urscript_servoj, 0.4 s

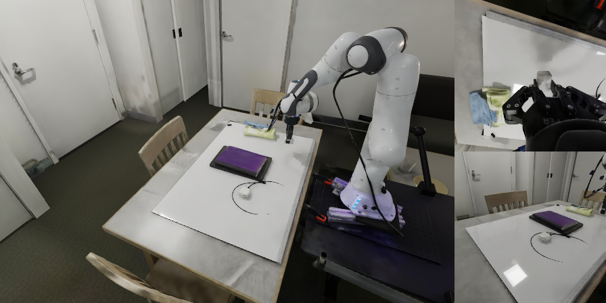R joints 2 11 -35 -143 14 151 -59, 387 -258 101, -1 1 -100, -24 97 1, 37. Camera 221 918 884, 34 -72 -61, -91 -42 -1
servoj([0.0427, 0.1856, -0.6044, -2.5045, 0.2363, 2.6381, -1.0371])
rq_move(149)

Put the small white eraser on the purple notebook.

servoj([0.1260, 0.2133, -0.5701, -2.4619, 0.2507, 2.6216, -0.9282])
rq_move(255)
